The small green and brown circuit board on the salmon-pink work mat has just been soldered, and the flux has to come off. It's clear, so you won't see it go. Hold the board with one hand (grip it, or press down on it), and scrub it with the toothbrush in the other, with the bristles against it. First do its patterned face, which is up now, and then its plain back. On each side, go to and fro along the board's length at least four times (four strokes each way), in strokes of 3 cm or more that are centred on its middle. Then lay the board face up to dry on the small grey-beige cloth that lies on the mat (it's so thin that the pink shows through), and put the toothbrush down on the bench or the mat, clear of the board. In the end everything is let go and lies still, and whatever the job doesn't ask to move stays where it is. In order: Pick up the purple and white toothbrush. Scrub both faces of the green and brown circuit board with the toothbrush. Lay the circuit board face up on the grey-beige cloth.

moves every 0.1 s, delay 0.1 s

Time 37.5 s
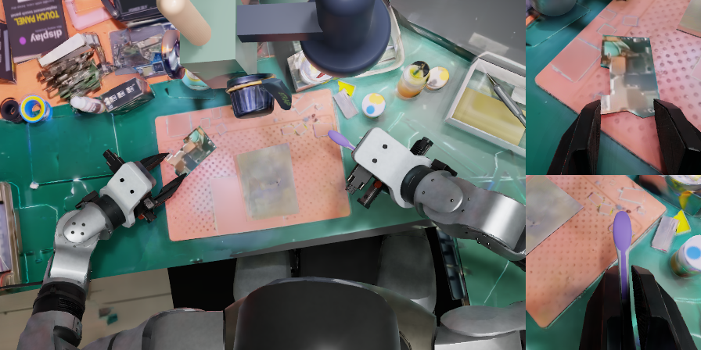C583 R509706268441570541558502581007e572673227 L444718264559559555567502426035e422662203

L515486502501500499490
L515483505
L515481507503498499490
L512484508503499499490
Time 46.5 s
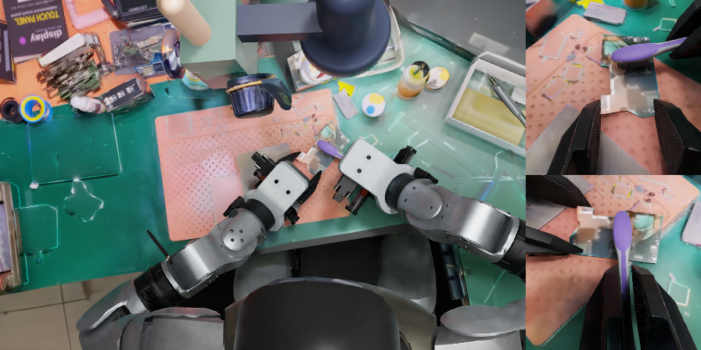C583 R505716265441570540556500583007e570675227 L494718265553559560574502433035e433681211

R495501493 L502500498
R495501493 L502500498
R495501492 L502500498
R495501492 L502500498
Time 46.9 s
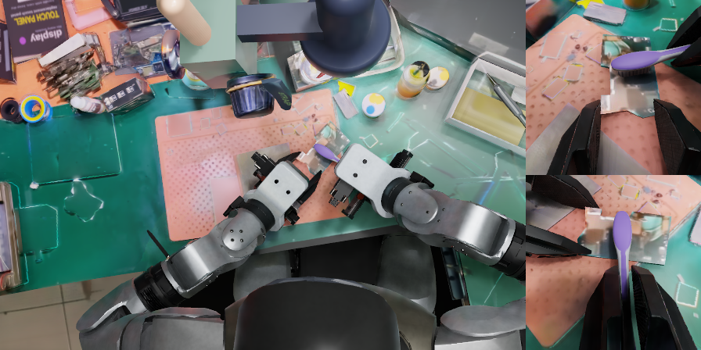C583 R504716264441570540556500583007e570676227 L494718265553559560574502433035e433681211

R495501492 L502500498
R494501492 L502500498
R494501492 L502500499
R495501493 L502500498
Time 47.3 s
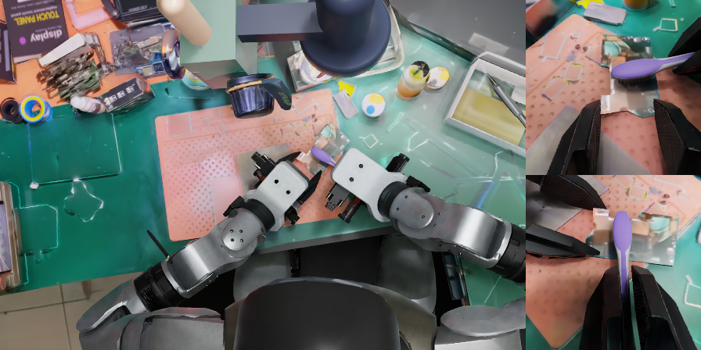C583 R503716263441570540556500583007e569677227 L494718265553559560574502433035e433681211

R497501494 L502500498
R498500495 L502500498
R498501495 L502500498
R498501496 L502500498
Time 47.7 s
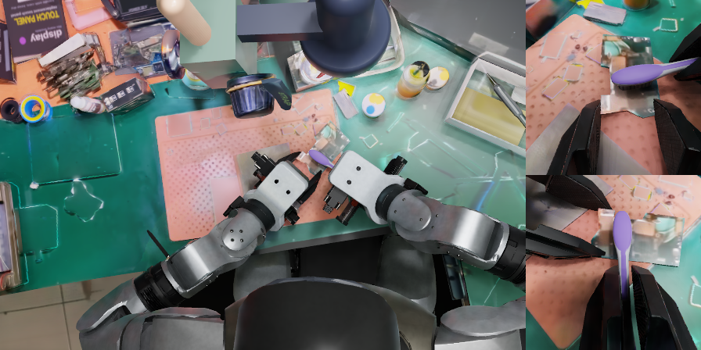C583 R502716262441570540556500583007e569677227 L494718265553559560574502433035e433681211

R498501497 L502500498
R499501497 L502500498
R499501497 L502500498
R499500498 L502500499
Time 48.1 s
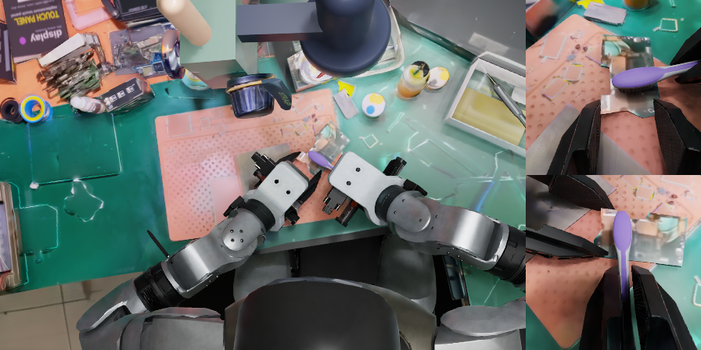C583 R502716261441570540556501583007e569677226 L494718265553559561574502433035e433681211

L502500499
L502500498
L502500498
R505500504 L502500499
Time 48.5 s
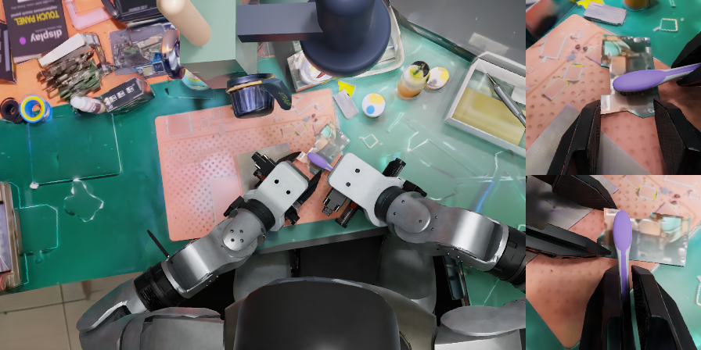C583 R502716261440570539556501583007e569677226 L494718265553559561574502433035e433681211

R508500509 L502500498
R512500514 L502500498
R515500518 L502500499
R514500517502502499493 L502500498
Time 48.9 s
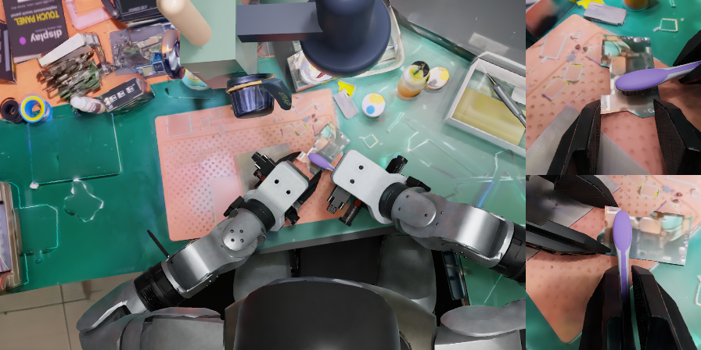C583 R503716262438570535553505585007e570676227 L494718265553559561574502433035e433681211

R514500518502502499493 L502500498
R515500520503503498493 L502500498
R518500523504503497493 L502500498
R519499523504503497493 L502500498
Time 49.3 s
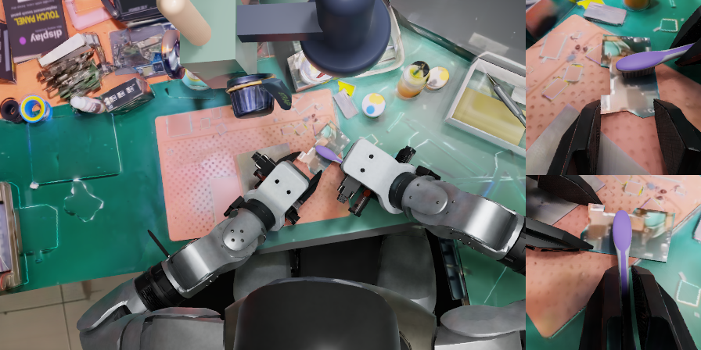C583 R506716265437570534553506585007e572673227 L494718265553559561574502433035e433681211

R516499519503503498493 L501500498
R508499510503503498493 L502500498
R500499503503503498493 L502500498
R495499498503503498493 L501500498
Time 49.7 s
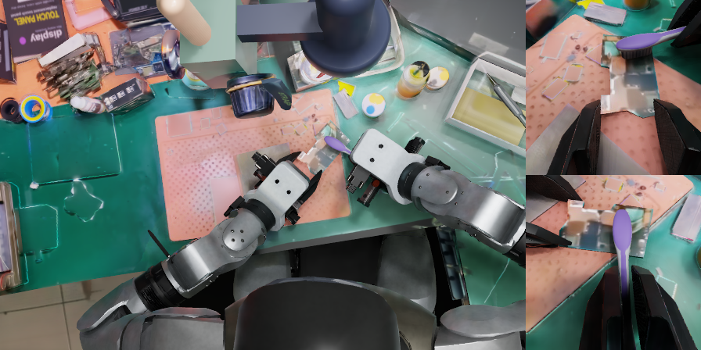C583 R508716267438570535554505584007e572672228 L494718265553559561574502433035e433681211

R492499493 L501500498
R491500491 L502500498
R491500490 L501500499
R490500489 L501500498
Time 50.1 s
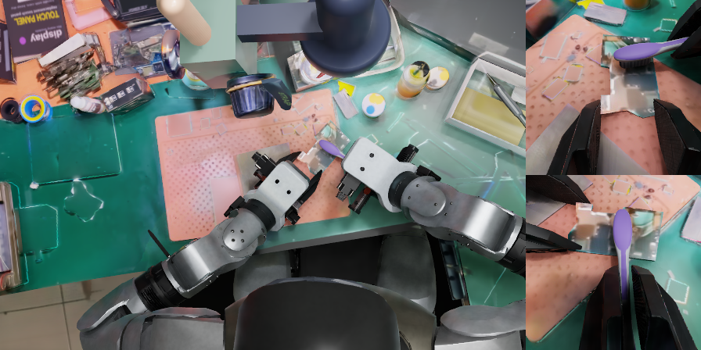C583 R506716265440570538556502583007e571675227 L494718265553559561574502433035e433681211

R490500488 L502500498
R489499487 L501500498
R490500489 L501500498
R498499498 L501500499
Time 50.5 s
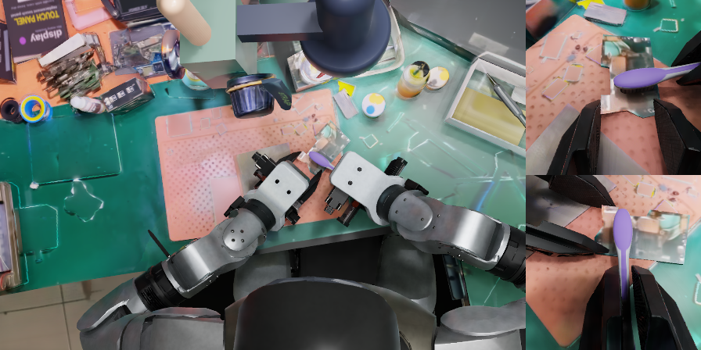C583 R502716261440570539556501583007e569677226 L494718265553559561574502433035e433681211

R505499506 L501500498
R510499511 L501500498
R513500515
R513499517
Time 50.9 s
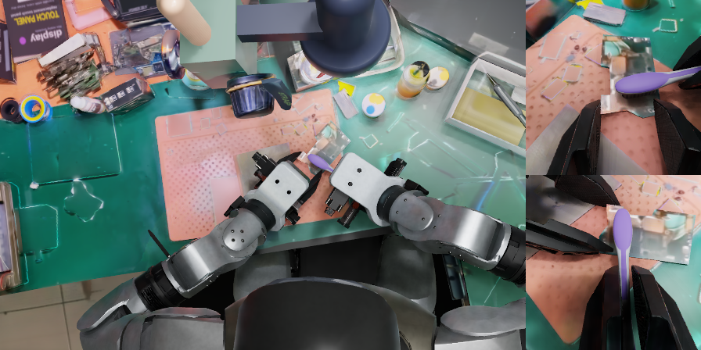C583 R502716261439570536554503584007e570676226 L494718265553559561574502433035e433681211

R514499519502502499493
R515499521503502499493
R516499521503502499493
R517498522503503499493
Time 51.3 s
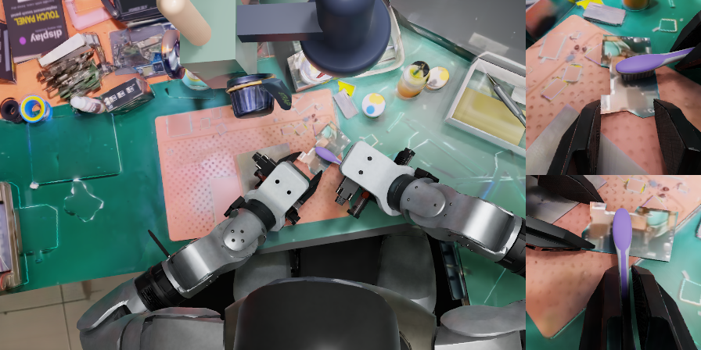C583 R505716264438570534553506585007e571674227 L494718265553559561574502433035e433681211

R517498522503503498493
R508498513503503498493
R500498504503502499493
R495498497503502499493
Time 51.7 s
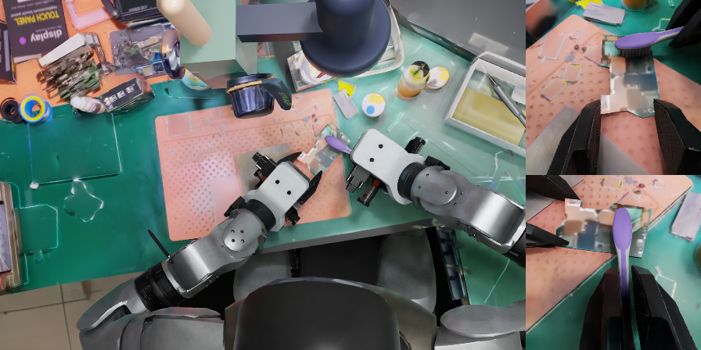C583 R508717267439571536554504584007e572673228 L494718265553559560574502433035e433681211

R491499493
R491499492
R491499491
R491499491
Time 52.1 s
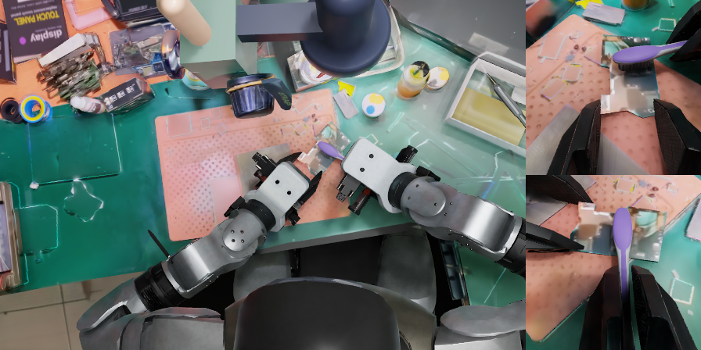C583 R505717264440570538555502583007e571675227 L494718265553559560574502433035e433681211

R489499489
R489499489
R490499490
R499499499
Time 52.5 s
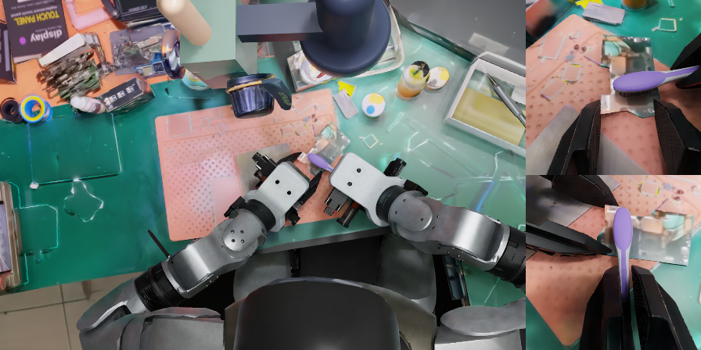C583 R501717260440570538555502583007e569677226 L494718265553559560574502433035e433681211

R506499507
R511499513
R513499517
R513498518
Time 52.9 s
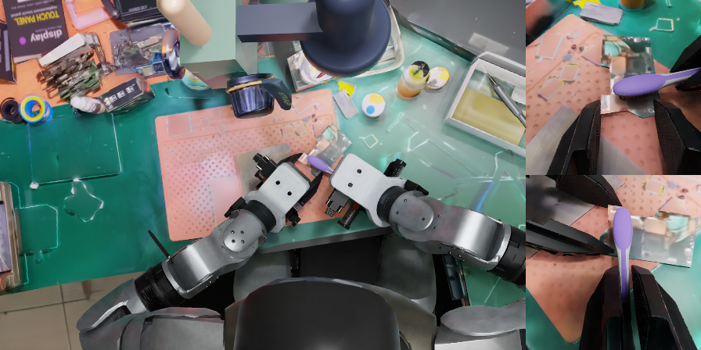C583 R503717261439570536553504584007e570676226 L494718264554559560573502432035e433681211

R514498519502502500493
R515498520502502499493
R515498522503503499493
R515498522503503499493
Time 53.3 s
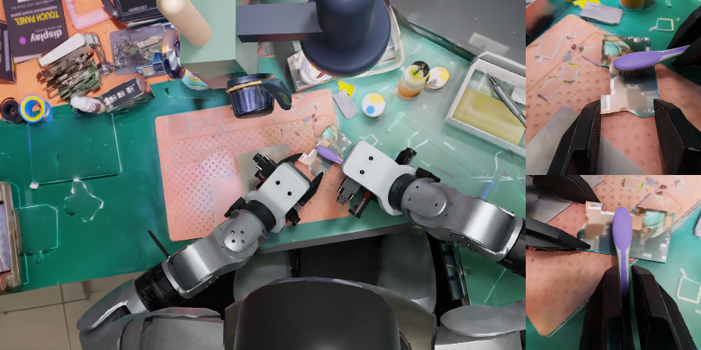C583 R506717264438570535553505585007e572674227 L494718264554559560573502432035e433681211

R515498521503502499493
R508498513503502499493
R500498504503502499493
R494498497503502499493
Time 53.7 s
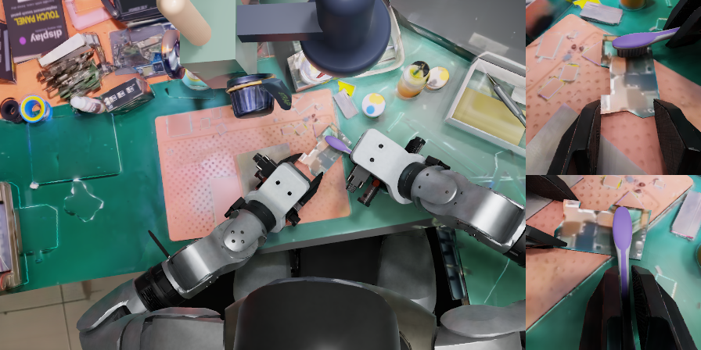C583 R508717267438570535554505584007e572673228 L494718264554559560573502432035e433681211

R491498492
R491499492
R491499492
R490499491
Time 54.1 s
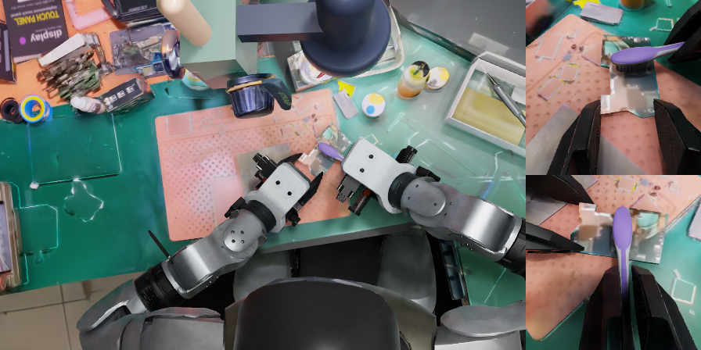C583 R505717264439570537555503584007e571675227 L494718264554559560574502432035e433681211

R490499490
R490499489
R491499491
R498499499
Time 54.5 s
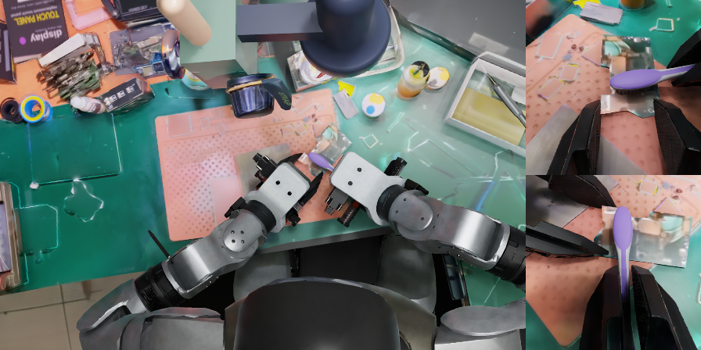C583 R501717260440570538555502584007e569677226 L494718264554559560574502432035e433681211

R506499508
R511499513
R513499517
R513498518502502499493
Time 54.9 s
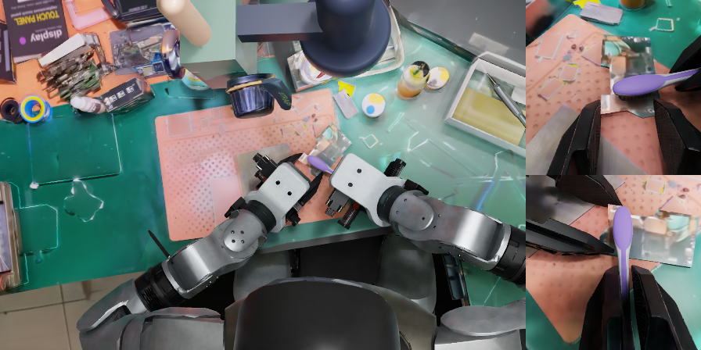C583 R502717260438570535553504585007e570676226 L494718264554559560574502432035e433681211

R514498520502503499493
R515498520502503499493
R515498521502503500493
R516498521503502499493
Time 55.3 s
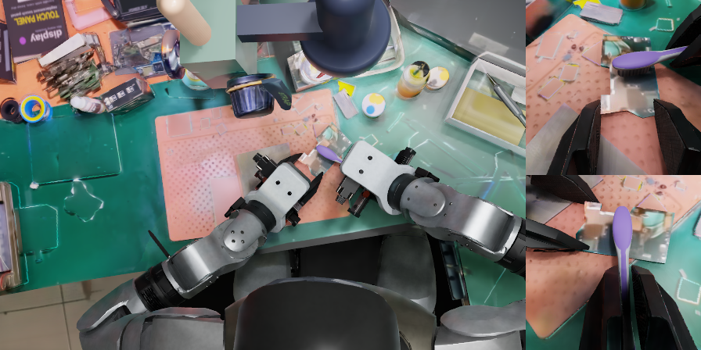C583 R506717264438571535553505584007e571674227 L494718264554559560574502432035e433681211

R515498521503502499493
R508498513503502499493
R501498505503503499493
R496498499504503498493
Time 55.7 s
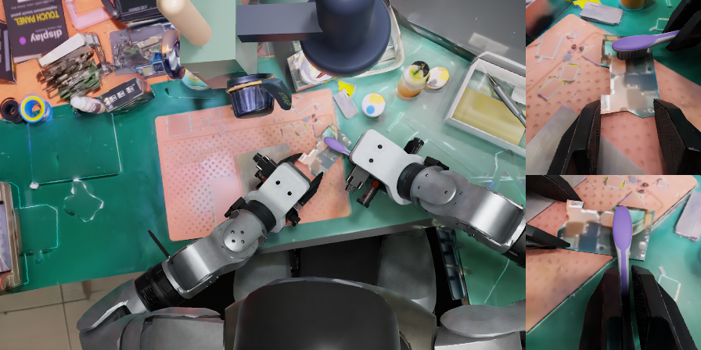C583 R508717267438570535553506584007e572673228 L494718264554559560574502432035e433681211

R493499494503502499493
R491499492
R491499491
R490499490
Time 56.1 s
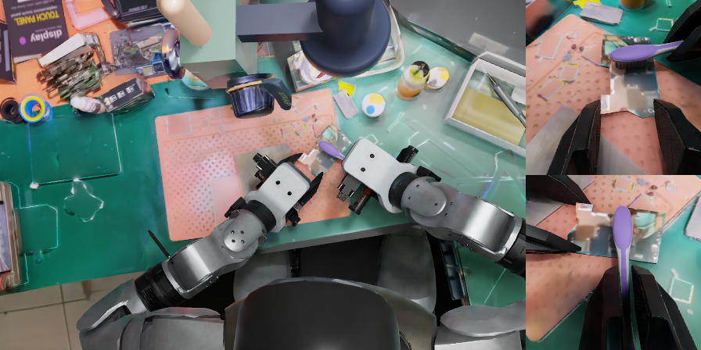C583 R505717265440570538555503583007e571675227 L494718264554559560574502432035e433681211

R489499489e492511495
R489499489
R492500491
R500499501
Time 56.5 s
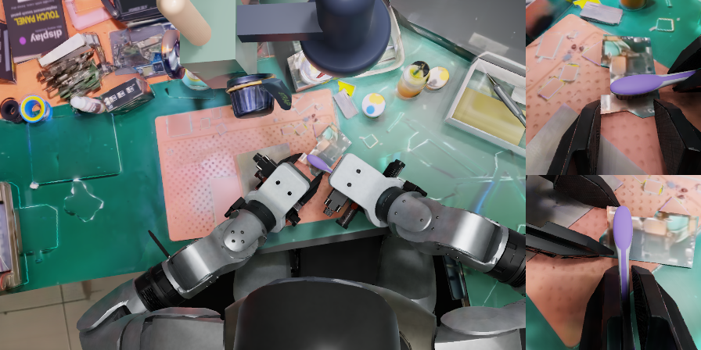C583 R501717260439570538555503583007e569678225 L494718264554559560574502432035e433681211

R505499507
R509499511
R511499514
R511499515
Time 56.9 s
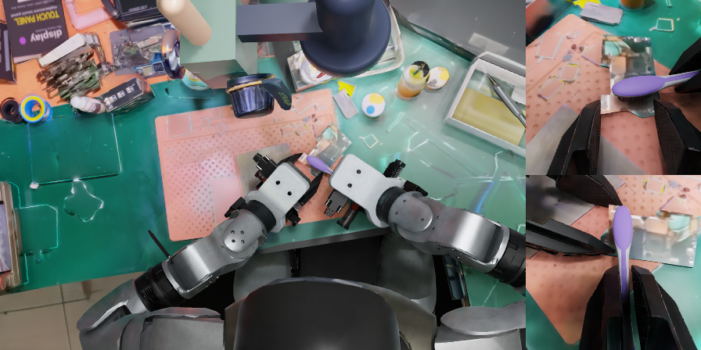C583 R502717260438570536554504584007e569678225 L494718264554559560574502432035e433681211

R511498515502502499493
R510499514502502499493
R509499514502502499493
R509499513502502499493
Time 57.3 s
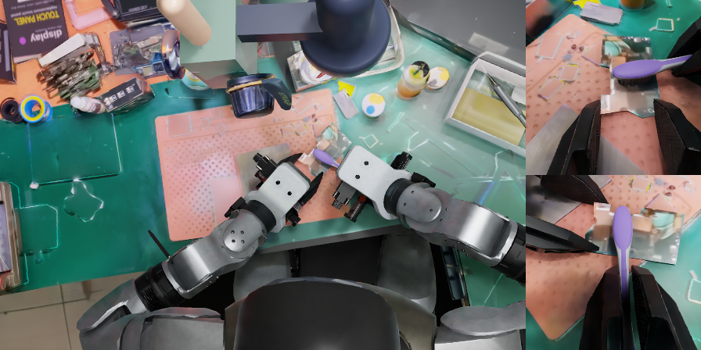C583 R504717262438570535553505585007e570676226 L494718264554559560574502432035e433681211

R510498514503503498493
R510498514503503498493
R509499513503503499493
R508499513502502499493
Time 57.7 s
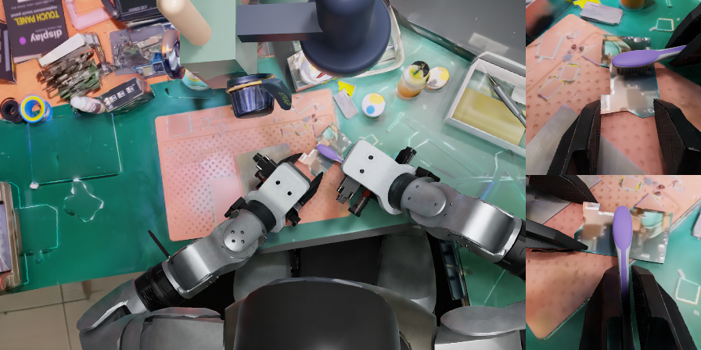C583 R505717264438570535553505584007e571675226 L494718264554559560574502432035e433681211

R509499513503502499493
R509498513503502498493
R510498513503503498493
R509499512503503498493
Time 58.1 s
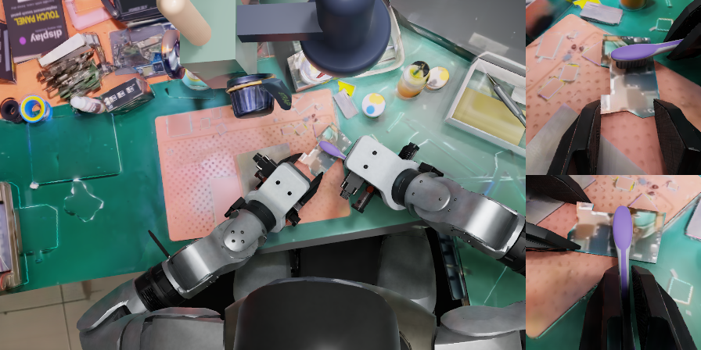C583 R507717266438570535553505584007e571674227 L494718264554559560574502432035e433681211

R509498512502502499493
R509498513502502499493
R510498514503502498493
R509499513503503498493
